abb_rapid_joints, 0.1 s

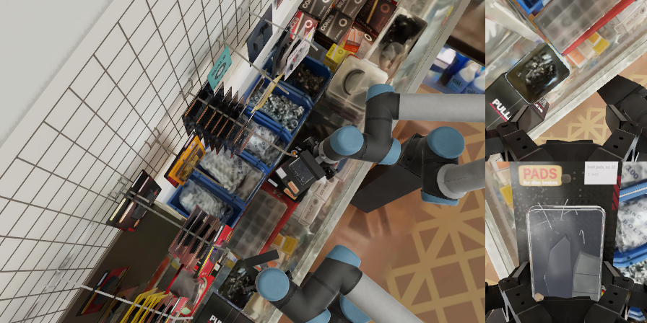R joints -155 -101 116 -116 -89 -45, 346 5 273, 17 9 -98, 93 -35 13, 78. L joints -188 -122 118 -86 -90 33, 282 402 321, 0 0 -100, -66 -75 0, 85. Camera 353 417 1774, 12 -19 -97, -85 -53 0
T_ROB_R: MoveAbsJ [-155.1,-101.0,116.0,-116.2,-89.2,-45.3], vmax, fine, tool0;
T_ROB_R: g_MoveTo 77.9;
T_ROB_L: MoveAbsJ [-188.0,-121.9,118.2,-86.2,-89.8,33.1], vmax, fine, tool0;
T_ROB_L: g_MoveTo 85.0;

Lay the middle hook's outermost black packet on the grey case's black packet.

T_ROB_R: MoveAbsJ [-157.7,-91.6,115.2,-114.9,-90.0,-59.0], vmax, fine, tool0;
T_ROB_R: g_MoveTo 59.7;
